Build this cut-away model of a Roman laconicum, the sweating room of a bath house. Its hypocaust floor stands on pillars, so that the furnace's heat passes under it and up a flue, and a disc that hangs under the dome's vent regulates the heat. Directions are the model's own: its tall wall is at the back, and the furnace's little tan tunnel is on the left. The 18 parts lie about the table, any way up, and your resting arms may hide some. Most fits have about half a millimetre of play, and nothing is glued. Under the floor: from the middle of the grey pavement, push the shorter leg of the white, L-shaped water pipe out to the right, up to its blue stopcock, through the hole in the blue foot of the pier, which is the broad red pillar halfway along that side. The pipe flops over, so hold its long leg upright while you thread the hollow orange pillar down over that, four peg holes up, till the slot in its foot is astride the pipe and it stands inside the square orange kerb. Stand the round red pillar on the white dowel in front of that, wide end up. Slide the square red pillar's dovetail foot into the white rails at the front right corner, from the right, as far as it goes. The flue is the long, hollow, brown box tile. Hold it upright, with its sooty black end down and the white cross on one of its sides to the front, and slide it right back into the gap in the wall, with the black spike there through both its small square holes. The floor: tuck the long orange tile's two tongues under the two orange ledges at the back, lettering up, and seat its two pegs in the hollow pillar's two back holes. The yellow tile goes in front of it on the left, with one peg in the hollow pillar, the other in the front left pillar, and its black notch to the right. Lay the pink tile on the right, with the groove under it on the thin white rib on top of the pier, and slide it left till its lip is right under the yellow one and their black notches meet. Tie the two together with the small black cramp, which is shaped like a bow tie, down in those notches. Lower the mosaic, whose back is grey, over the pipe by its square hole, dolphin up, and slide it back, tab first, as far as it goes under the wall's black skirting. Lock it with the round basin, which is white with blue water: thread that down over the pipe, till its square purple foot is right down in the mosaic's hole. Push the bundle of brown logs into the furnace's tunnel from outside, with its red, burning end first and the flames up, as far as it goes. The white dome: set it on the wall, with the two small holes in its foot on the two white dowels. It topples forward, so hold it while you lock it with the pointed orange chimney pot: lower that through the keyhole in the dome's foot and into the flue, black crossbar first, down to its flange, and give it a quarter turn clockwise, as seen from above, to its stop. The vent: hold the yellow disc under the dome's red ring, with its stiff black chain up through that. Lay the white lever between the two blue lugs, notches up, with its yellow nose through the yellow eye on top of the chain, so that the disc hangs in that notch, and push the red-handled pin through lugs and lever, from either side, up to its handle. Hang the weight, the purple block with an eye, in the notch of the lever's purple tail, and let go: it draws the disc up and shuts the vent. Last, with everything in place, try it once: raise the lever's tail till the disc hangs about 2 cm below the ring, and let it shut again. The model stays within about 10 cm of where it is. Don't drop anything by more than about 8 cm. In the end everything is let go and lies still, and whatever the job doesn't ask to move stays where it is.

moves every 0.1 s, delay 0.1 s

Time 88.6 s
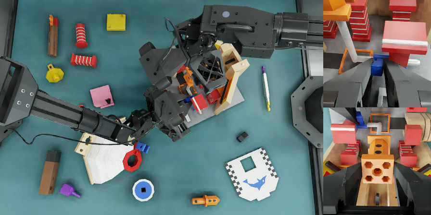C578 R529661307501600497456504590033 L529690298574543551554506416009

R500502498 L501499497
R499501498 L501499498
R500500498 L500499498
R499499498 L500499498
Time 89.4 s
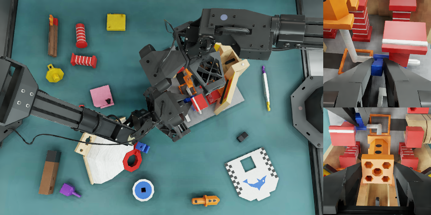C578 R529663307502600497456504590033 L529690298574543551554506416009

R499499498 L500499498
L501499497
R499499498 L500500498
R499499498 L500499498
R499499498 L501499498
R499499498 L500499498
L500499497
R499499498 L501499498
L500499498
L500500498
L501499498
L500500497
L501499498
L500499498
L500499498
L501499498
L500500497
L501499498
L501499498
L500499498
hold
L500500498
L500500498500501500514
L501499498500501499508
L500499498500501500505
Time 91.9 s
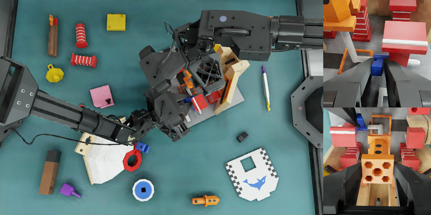C578 R529663307502600496456504590033 L530689298575543551554506416016

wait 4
L499500500
L499499501
L498500503
L498501503
L490496497
L482492492
L475487490
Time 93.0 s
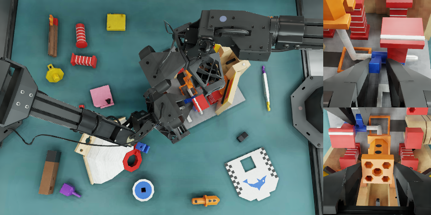C578 R529663307502600497456504590033 L528689296575543549552506415016

L473483489
L472483485498499499532
L473483485497499498532
L471481486492498496519
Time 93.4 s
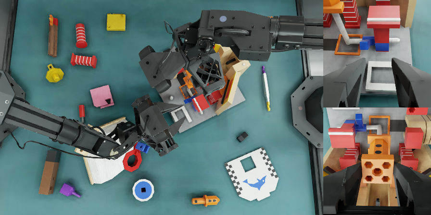C578 R529663307502600497456504590033 L521683285578543546549504413045

L470478483487497494500
L467474493480491491500
L465472506476485490500
L466476526474479489500
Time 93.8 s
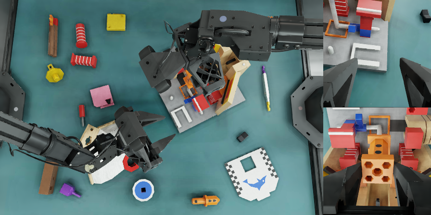C578 R529663307502600497456504590033 L511674276581544540552479418047

L468479537473475489500
L467484545474472489500
L467487549474470489500
L466491554475468489500
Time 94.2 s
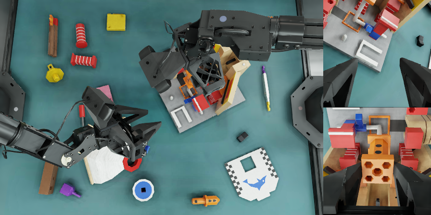C578 R529663307502600497456504590033 L502665284576546546565444448047

L466493555476467489500
L465497554476466489500
L464499553477467490500
L463502551477466490500
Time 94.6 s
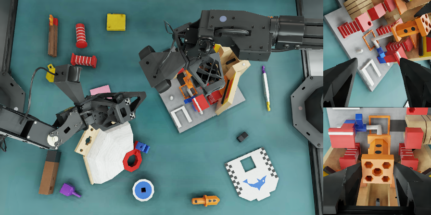C578 R529663307502600497456504590033 L492660297566551556564424494047

L462504550478465489500
L461506546479465489500
L460507544479465489500
L460509541480465489500
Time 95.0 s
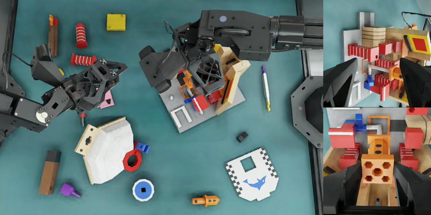C578 R529663307502600497456504590033 L482659309552558563543419539047

L459511540481464489500
L460512535481464489500
L460513533482464489500
L460514530482463489500
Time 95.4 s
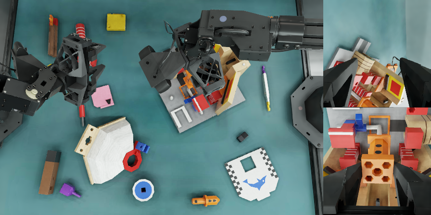C578 R529663307502600497456504590033 L471659318538565565506428569047

L460515528482463490500
L461516526483462490500
L461517524484461489500
L464518520484461490500
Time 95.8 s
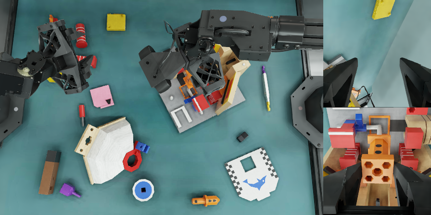C578 R529663307502600497456504590033 L461661324524574563463447576047

L466517518485461490500
L469518516486461490500
L472517515486460490500
L476518515487460490500
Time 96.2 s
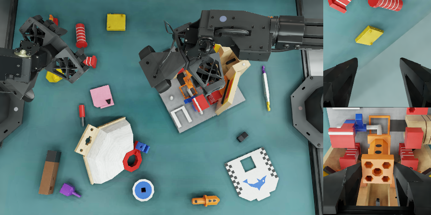C578 R529663307502600497456504590033 L453664327510582557425468558047

L480518515488459490500
L485523517490458492500
L490525519491457493500
L499531522493462496500
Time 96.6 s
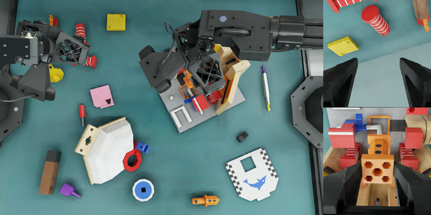C578 R529663307502600497456504590033 L450669331497587549403486520047

L506537524495466498500
L505536523498477500500
L500534520498485502500
L494530518498491502500
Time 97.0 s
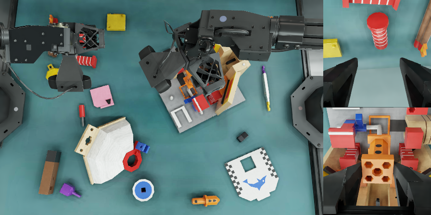C578 R529663307502600497456504590033 L454679337487588545401489493047

L490528517499493502500
L488520512499494502500
L486514508498495502500
L486510506498495503500
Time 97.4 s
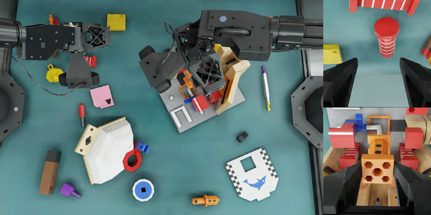C578 R529663307502600497456504590033 L455683340487588545401490491047

L485510505498495503500
L485510505498495503500
L486510504498495503500
L485510504498495503500
L485510505498495503500
L485509505498495503500
L485509505498495503500
L485509505498495503500
L485510504498495503500
L485509505498495503500
L485510504498495503500
L486510504498495503500
L485509505498495503500
L485510504498495503500
L486509505498495503500
L485509505498495503500
L485509505498495503500
L485509505498495503500
L486509504498495503500
L485510504498495503500
L486509504498495502500
L485509505498495503500
R500503500 L485509504498495503500
R500506500 L485509505498495503500
R501508500 L485509505498495503500
R502510500 L486509505498495503500
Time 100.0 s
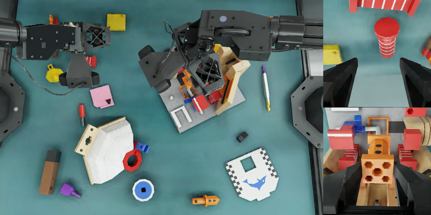C578 R528663307500600497456503590033 L455683340487588545401490491047

R503513499 L485510504498495503500
R503513499 L485510504498495503500
R504515500 L485509505498495503500
R504516500 L485509505498495503500
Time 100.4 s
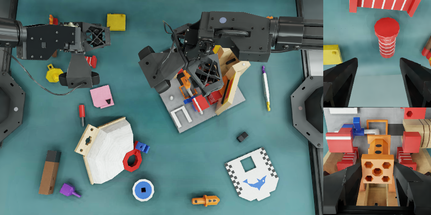C578 R527665307500600497456503590033 L455683340487588545401490491047

R504516500499501497490 L486509504498495502500
R505517500499500497490 L486509504498495502500
R504517500 L486509504498495503500
R504516499500500497490 L485509505498495503500
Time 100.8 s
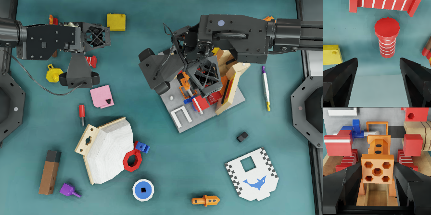C578 R527668307500600497456503590033 L455683340487588545401490492047

R504517499 L485509505498495503500
R504518500 L485510504498495503500
R504517500 L485509505498495503500
R504516500 L485509505498495503500
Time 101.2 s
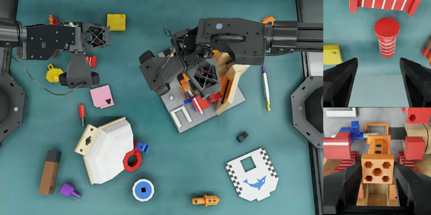C578 R528670307500600497456503590033 L455683340487588545401490491047

R504518500 L485510504498495503500
R504517500 L485510504498495503500
R504517500 L485509505498495503500
R504517500 L486509505498495502500
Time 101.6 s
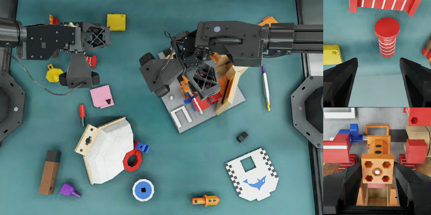C578 R528673307500600497456503590033 L455683340487588545401490491047

R504516500 L486509504498495502500
R504516500 L485509505498495503500
R504517500 L485509505498495503500
R504516500 L485509504498495503500
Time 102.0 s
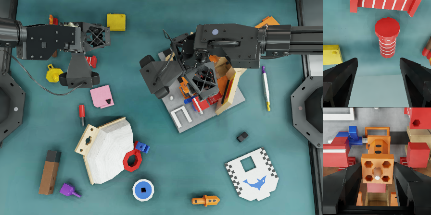C578 R528676307500600497456503590033 L456683340487588545401490492047

R504514500 L485510504498495503500
R504513500 L485509505498495503500
R504511500 L485509505498495503500
R504510501 L485509504498495503500
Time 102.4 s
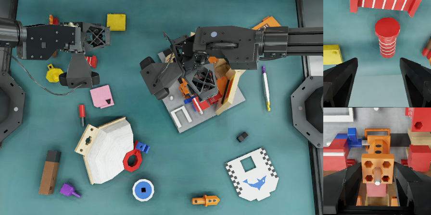C578 R528677307500600497456503590033 L455683340487588545401490492047

R504509500 L485509505498495503500
R504509500 L485509505498495503500
R503506500 L486509504498495503500
R504506500 L485509504498495503500
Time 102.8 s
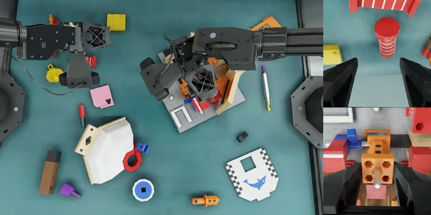C578 R528678307501600497456503590033 L455683340487588545401490491047

R503505500 L485509505498495503500
R503506500 L486509504498495502500
R504505499 L486509504498495503500
R504505500 L485509505498495503500
R503504500 L485510504498495503500
R503505500 L485509505498495503500
R503505500 L485509504498495503500
R503505500 L485509505498495503500
R504505500 L485509505498495503500
R503505500 L485510504498495503500
R504505500 L486509504498495503500
R503504500 L485509505498495503500
R503504500 L486509505498495503500
R503505500 L485509505498495503500
R504505500 L486509505498495502500
R504505500 L485509505498495503500
R503504500 L485510504498495503500
R503503500 L485509505498495503500
R503503500 L485509505498495503500
R504506500 L486509504498495503500
R504507499499499499490 L486509504498495503500
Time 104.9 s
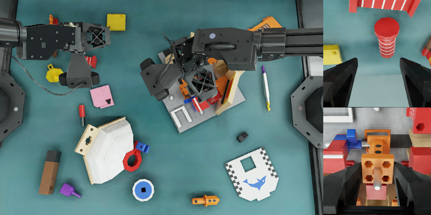C578 R528679307501600497456503590033 L455683340487588545401490491047

R505509499 L485510504498495503500
R505510499 L486509505498495502500
R505508499 L485510504498495503500
R504505499 L485509504498495503500
